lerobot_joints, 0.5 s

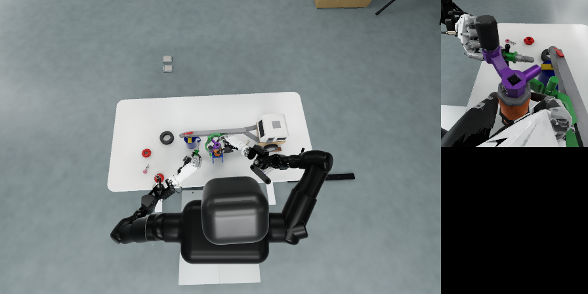R joints 98 -28 -29 109 -18 -34 -1, 377 29 195, -9 86 -50, 99 11 0, 40, tips -17 114 200, -17 170 214, -29 117 165, -49 121 160, -70 124 156. L joints 6 33 -57 -97 -126 33 39, 347 138 170, 92 -30 -26, -16 -88 46, 18, tips 20 110 206, 22 159 209, 30 114 158, 51 119 153, 72 125 149. Camera 2 26 1207, 35 -1 -94, 0 -100 1
{"right_j1.pos": 97.6, "right_j2.pos": -27.8, "right_j3.pos": -29.1, "right_j4.pos": 108.9, "right_j5.pos": -17.7, "right_j6.pos": -34.1, "right_j7.pos": -1.5, "right_grip.pos": 41, "right_thumb_x.pos": -17.0, "right_thumb_y.pos": 114.0, "right_thumb_z.pos": 200.4, "right_index_x.pos": -17.0, "right_index_y.pos": 169.8, "right_index_z.pos": 214.1, "right_middle_x.pos": -28.7, "right_middle_y.pos": 117.2, "right_middle_z.pos": 164.8, "right_ring_x.pos": -49.4, "right_ring_y.pos": 121.1, "right_ring_z.pos": 159.9, "right_little_x.pos": -69.8, "right_little_y.pos": 124.1, "right_little_z.pos": 155.5, "left_j1.pos": 5.5, "left_j2.pos": 33.1, "left_j3.pos": -57.1, "left_j4.pos": -96.7, "left_j5.pos": -126.2, "left_j6.pos": 32.9, "left_j7.pos": 38.5, "left_grip.pos": 17, "left_thumb_x.pos": 20.1, "left_thumb_y.pos": 110.1, "left_thumb_z.pos": 205.7, "left_index_x.pos": 21.6, "left_index_y.pos": 159.3, "left_index_z.pos": 208.9, "left_middle_x.pos": 30.2, "left_middle_y.pos": 114.3, "left_middle_z.pos": 157.6, "left_ring_x.pos": 51.0, "left_ring_y.pos": 119.3, "left_ring_z.pos": 153.0, "left_little_x.pos": 71.7, "left_little_y.pos": 124.6, "left_little_z.pos": 148.8}

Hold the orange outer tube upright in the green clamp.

{"right_j1.pos": 95.8, "right_j2.pos": -27.5, "right_j3.pos": -26.2, "right_j4.pos": 108.4, "right_j5.pos": -19.0, "right_j6.pos": -34.9, "right_j7.pos": -4.9, "right_grip.pos": 0, "right_thumb_x.pos": -16.9, "right_thumb_y.pos": 113.4, "right_thumb_z.pos": 200.5, "right_index_x.pos": -17.0, "right_index_y.pos": 170.2, "right_index_z.pos": 214.1, "right_middle_x.pos": -28.7, "right_middle_y.pos": 117.2, "right_middle_z.pos": 164.8, "right_ring_x.pos": -49.4, "right_ring_y.pos": 121.1, "right_ring_z.pos": 159.9, "right_little_x.pos": -69.8, "right_little_y.pos": 124.1, "right_little_z.pos": 155.5, "left_j1.pos": 5.5, "left_j2.pos": 33.1, "left_j3.pos": -57.1, "left_j4.pos": -96.7, "left_j5.pos": -126.2, "left_j6.pos": 32.9, "left_j7.pos": 38.5, "left_grip.pos": 0, "left_thumb_x.pos": 20.1, "left_thumb_y.pos": 110.2, "left_thumb_z.pos": 205.7, "left_index_x.pos": 21.6, "left_index_y.pos": 158.9, "left_index_z.pos": 208.9, "left_middle_x.pos": 30.1, "left_middle_y.pos": 114.3, "left_middle_z.pos": 157.4, "left_ring_x.pos": 51.0, "left_ring_y.pos": 119.3, "left_ring_z.pos": 153.0, "left_little_x.pos": 71.7, "left_little_y.pos": 124.6, "left_little_z.pos": 148.8}
